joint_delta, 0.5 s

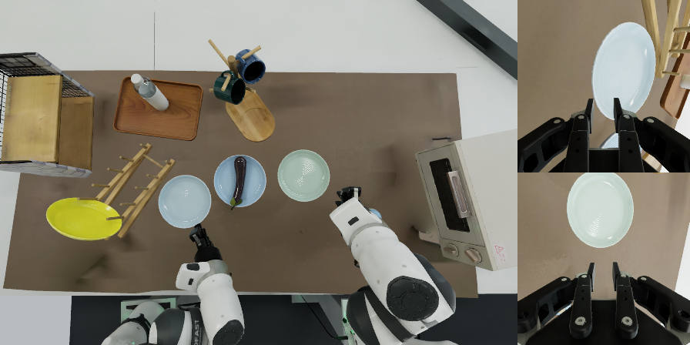R joints 28 -27 -3 -148 -23 143 -45, 448 -233 196, 42 -2 -91, 91 -5 42, 27. L joints 19 -73 -85 -155 -45 134 -140, 351 184 74, 55 37 -75, 67 35 66, 26. Camera 444 -6 866, 12 0 -99, 0 -100 0

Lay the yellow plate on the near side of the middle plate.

R500500500500500500500501 L521598785500612385860501
